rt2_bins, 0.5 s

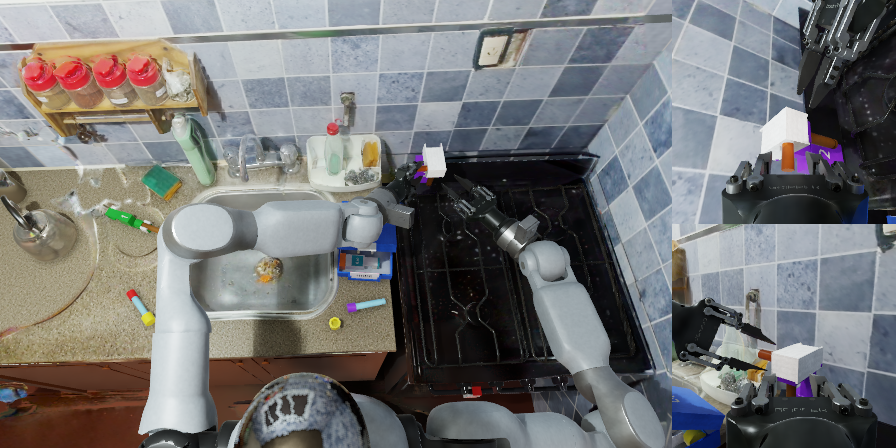R 602 -333 156, 81 58 -10, 58 -81 0, 41. L 637 -260 162, 69 -59 -42, -52 0 -86, 42. Camera 21 -42 1143, 43 1 -90, -3 -100 -2

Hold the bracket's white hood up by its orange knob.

0 128 128 128 128 128 128 150 131 127 127 128 128 128 161
